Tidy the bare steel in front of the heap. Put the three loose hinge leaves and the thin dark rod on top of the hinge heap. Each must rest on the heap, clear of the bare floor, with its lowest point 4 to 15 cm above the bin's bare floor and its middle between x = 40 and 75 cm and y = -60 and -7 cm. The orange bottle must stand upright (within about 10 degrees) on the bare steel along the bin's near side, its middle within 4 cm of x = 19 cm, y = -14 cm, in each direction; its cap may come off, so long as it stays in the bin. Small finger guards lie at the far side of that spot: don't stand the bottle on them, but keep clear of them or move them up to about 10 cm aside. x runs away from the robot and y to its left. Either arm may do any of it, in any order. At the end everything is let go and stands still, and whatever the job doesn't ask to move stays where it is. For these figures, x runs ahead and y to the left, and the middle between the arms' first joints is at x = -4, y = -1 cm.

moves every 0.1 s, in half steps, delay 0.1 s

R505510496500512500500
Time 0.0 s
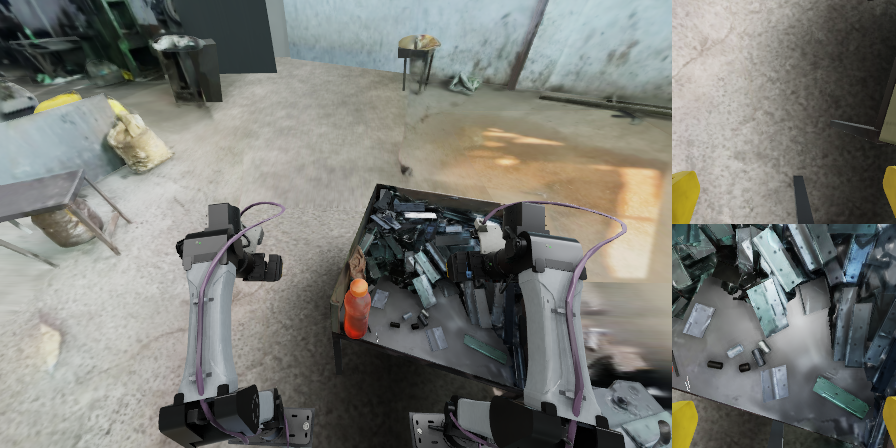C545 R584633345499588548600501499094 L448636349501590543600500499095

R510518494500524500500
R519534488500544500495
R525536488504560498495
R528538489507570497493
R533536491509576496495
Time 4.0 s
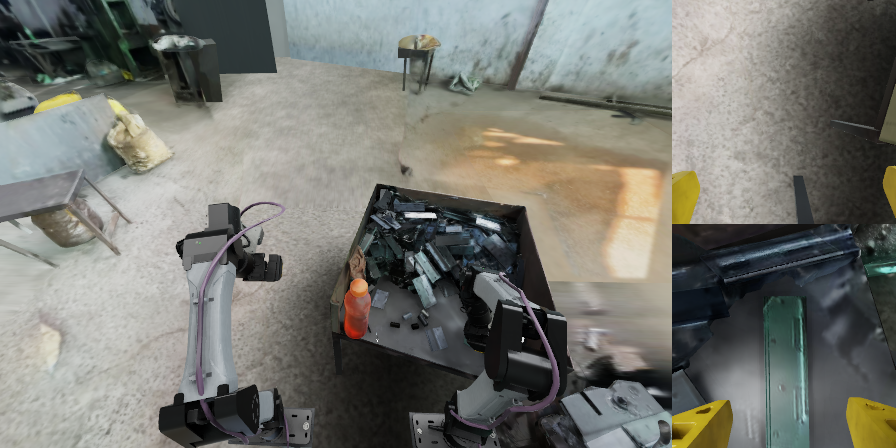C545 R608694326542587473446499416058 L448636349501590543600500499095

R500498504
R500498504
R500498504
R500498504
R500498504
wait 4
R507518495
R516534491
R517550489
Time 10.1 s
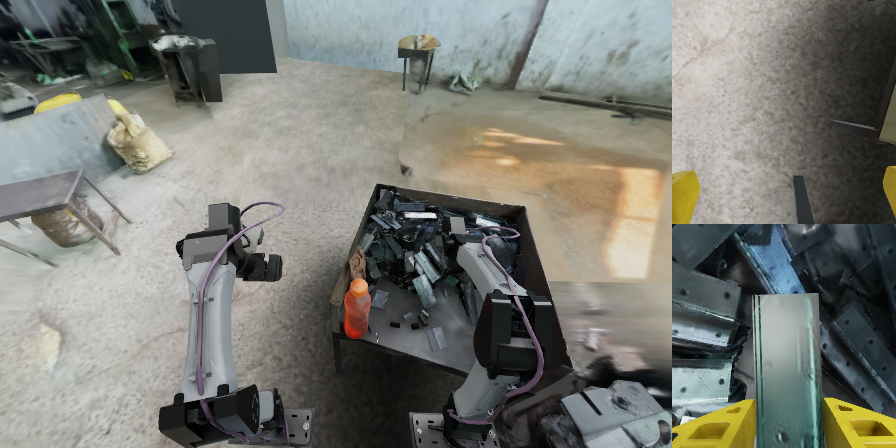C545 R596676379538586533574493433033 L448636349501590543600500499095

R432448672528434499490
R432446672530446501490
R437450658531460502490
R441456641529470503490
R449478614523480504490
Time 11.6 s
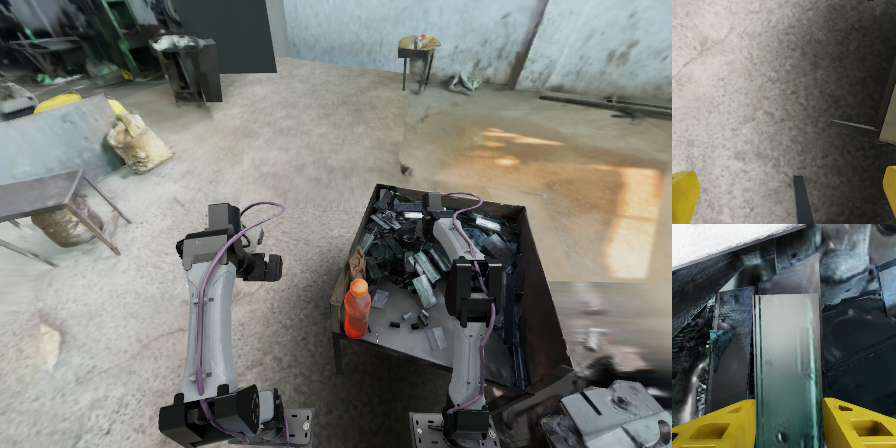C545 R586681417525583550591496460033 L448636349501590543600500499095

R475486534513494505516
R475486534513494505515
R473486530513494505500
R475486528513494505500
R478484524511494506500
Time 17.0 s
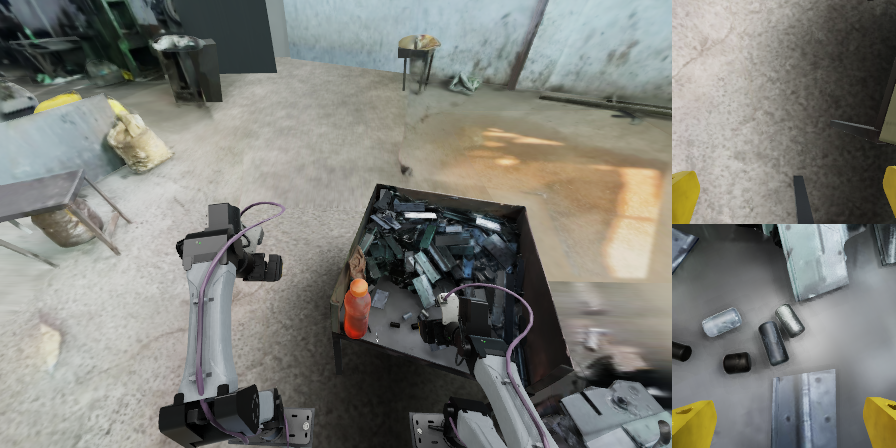C545 R573689337490580560599504511075 L448636349501590543600500499095

R527540446468512491500
R524540447471512492500
R519536451474510494500
R511530459477506496500
R505522465482504499500
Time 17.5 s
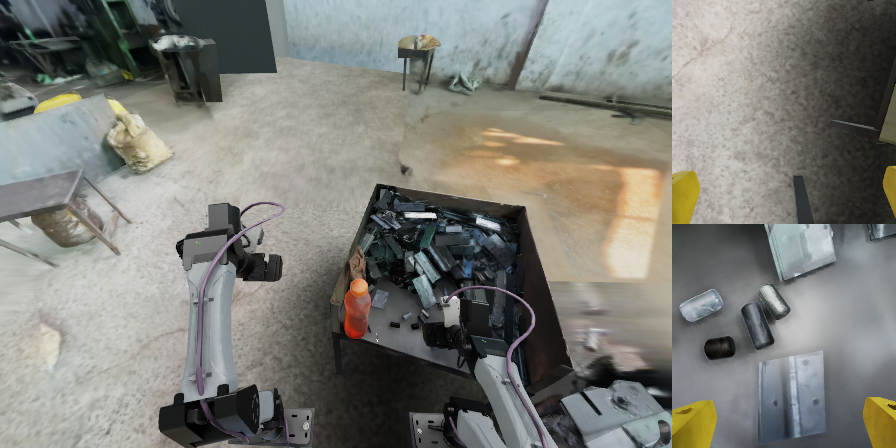C545 R576692333496584554600501506075 L448636349501590543600500499095

R500516474485502500500
R498510484490500502500
R496506491
R497500497
R496498502
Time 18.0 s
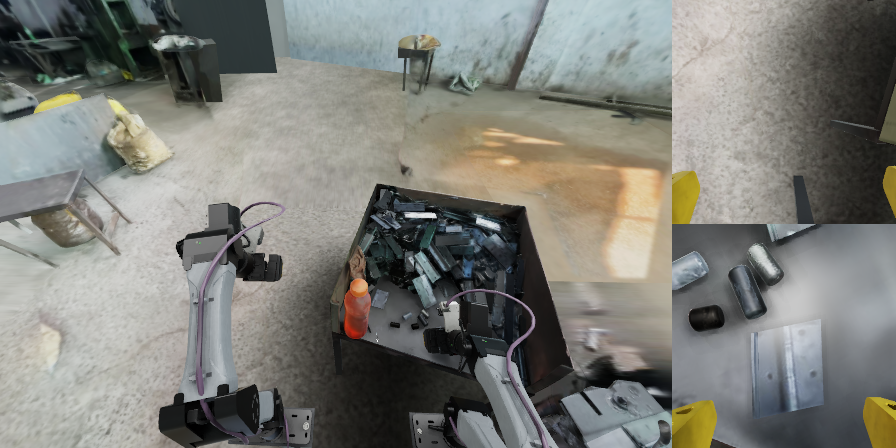C545 R576695329496588548600501505075 L448636349501590543600500499095

R497496503
R498496505
R498496505
R498496505
R500496504
R500496504
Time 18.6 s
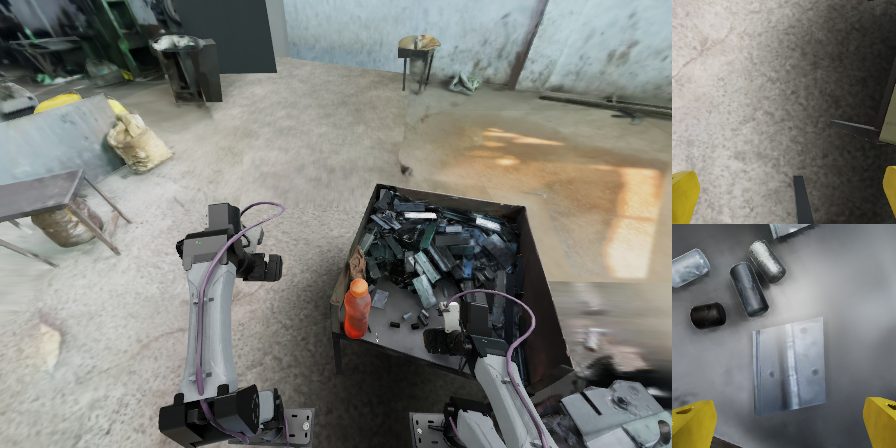C545 R576695329496588548600502506075 L448636349501590543600500499095

R500496504
R500496504
R500496504
R499512513
R498528522
R499542524
R499548520501500497500
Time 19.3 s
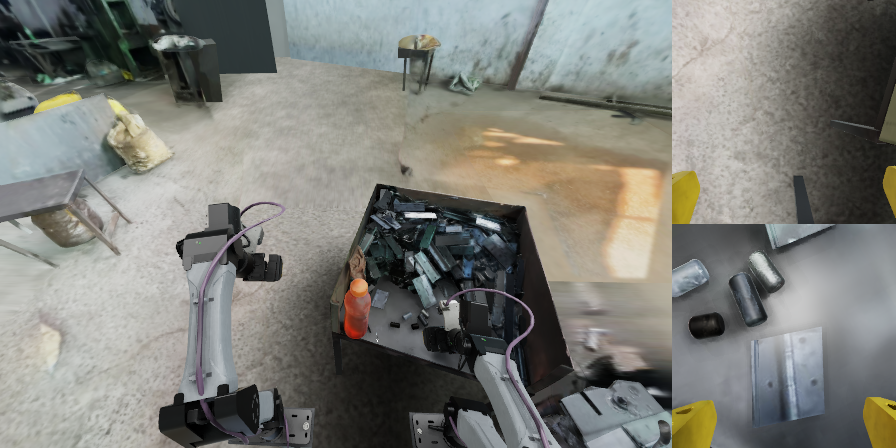C545 R576697331495588548600502506075 L448636349501590543600500499095

R499538518
R501518519507500497500
R503514514506502498500
R503518507
R501524502
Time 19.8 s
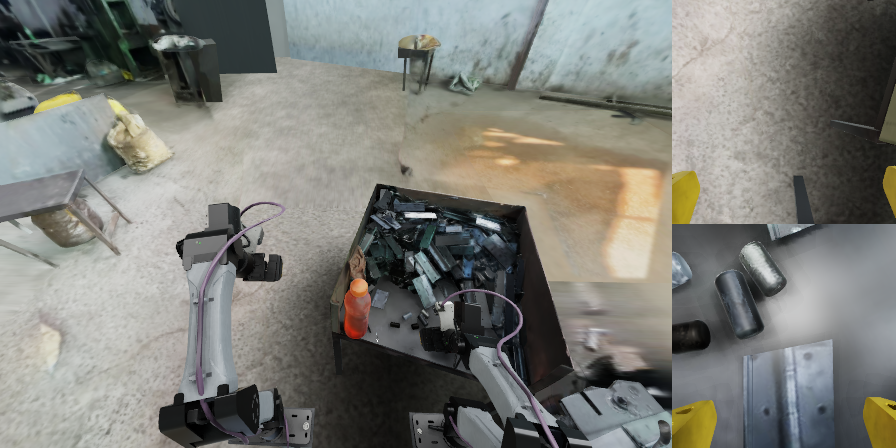C545 R576702334495587549600502507075 L448636349501590543600500499095

R501522497
R501520497
R501520497
R501520497
R500520496
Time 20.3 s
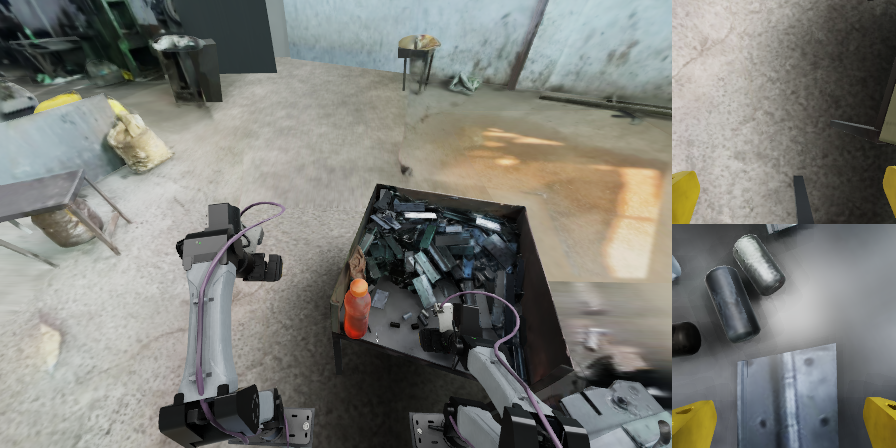C545 R576705334495587548600502507075 L448636349501590543600500499095

R501514497499502498460
R501512497499502498460
R500510496499502498460
R500510496499502498460
R500510496499502498460
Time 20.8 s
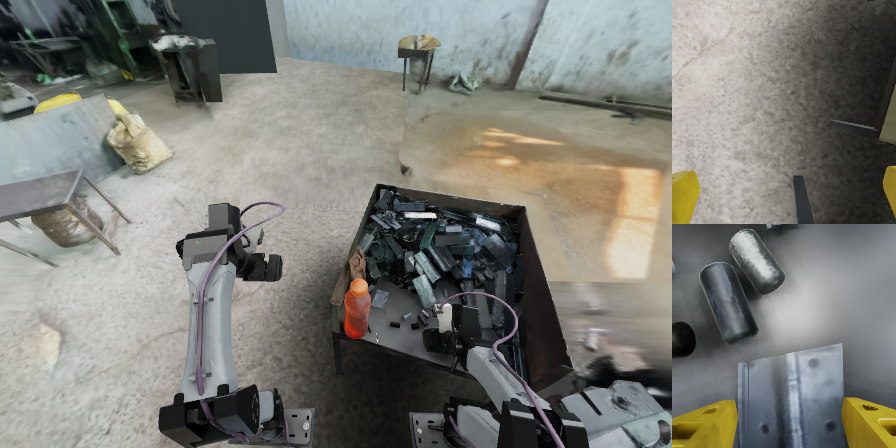C545 R576706334495587549600502507053 L448636349501590543600500499095

R500510496499502498460
R500510496
R500510494
R501510491
R501510491
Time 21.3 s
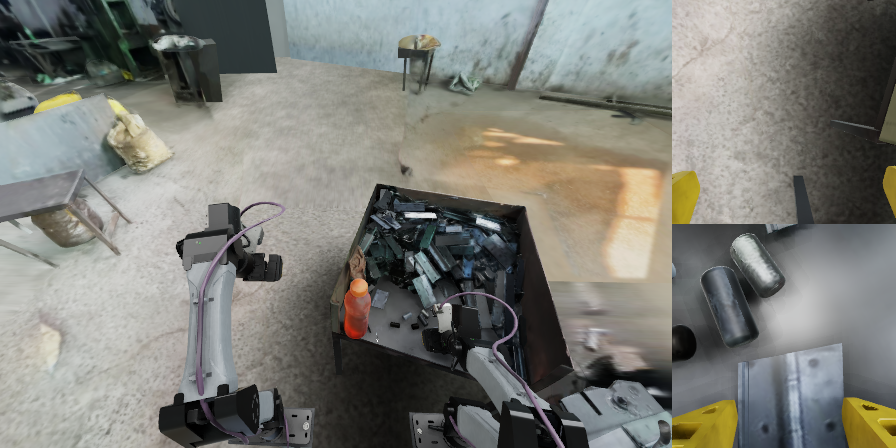C545 R576706335495586550600502507053 L448636349501590543600500499095

R501510491
R501510491
R501510491
R501510491
R501510491
R501510491
R501510491
R501510491
R501510491
R499494492
R499478492
R502446499
R506414508498502501490
R513378542504506500490
R519364562507508501490
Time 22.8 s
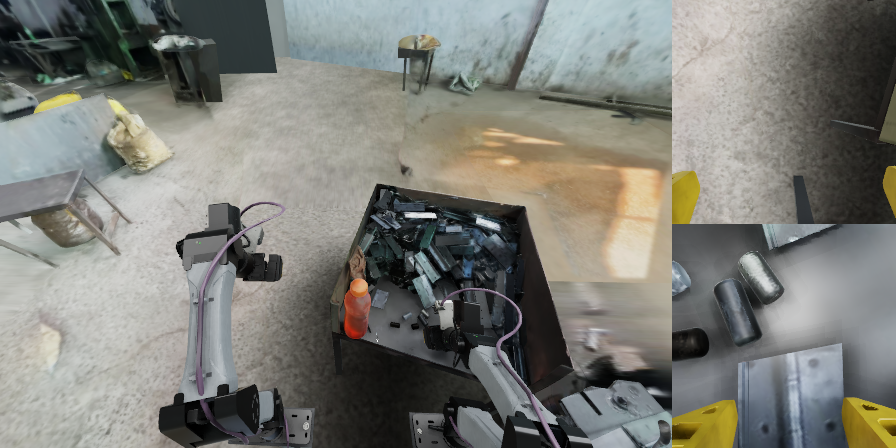C545 R577696337496586551600500507053 L448636349501590543600500499095

R525380583507512501490
R530402596505516502490
R539434611506520504490
R545446626510522503490
R551452641513522501490
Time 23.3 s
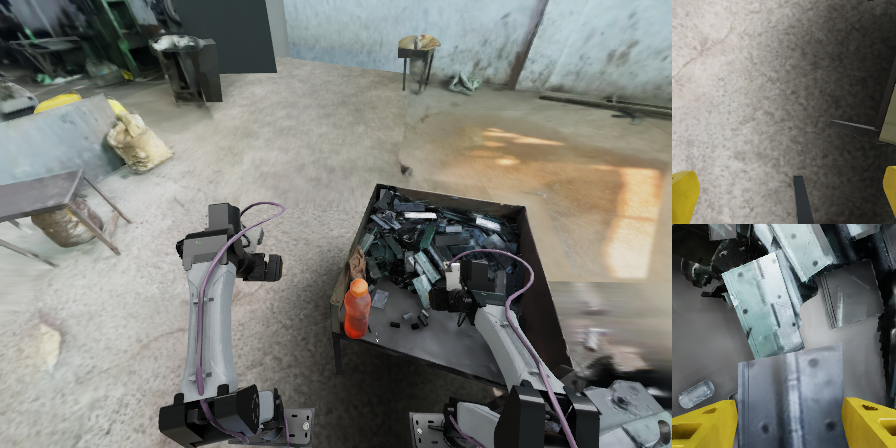C545 R581679358499584555600501500053 L448636349501590543600500499095

R554446653519522499490
R556440663523522497490
R556438663523522497490
R558440662523520497490
R559444660523518497490
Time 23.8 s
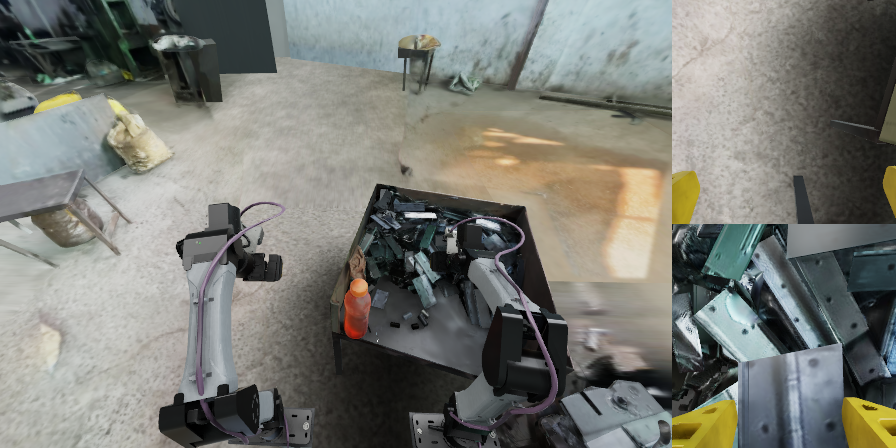C545 R589674388505580560599501490053 L448636349501590543600500499095

R560446657523516497490
R558448653524514496490
R553456636523512497490
R547466615520508496490
R537490586512508497490
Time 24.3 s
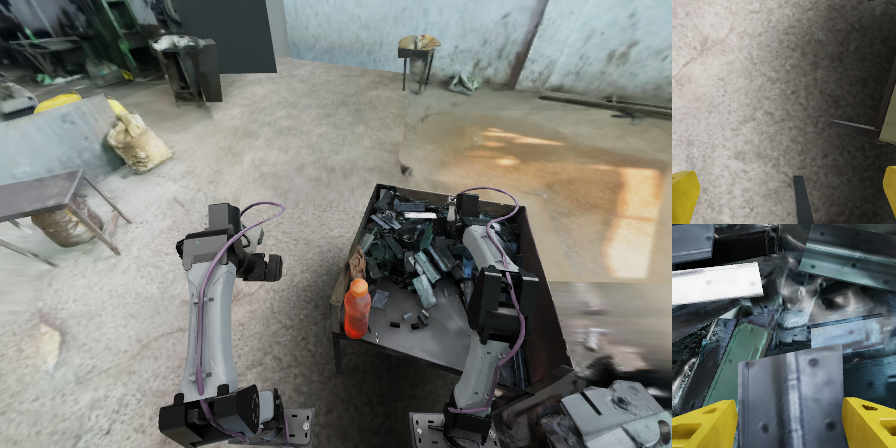C545 R598668419510570570599501484053 L448636349501590543600500499095

R532510567506506500490
R526526541
R521534526498504501490
R519526516498504501490
R518514517500504500490
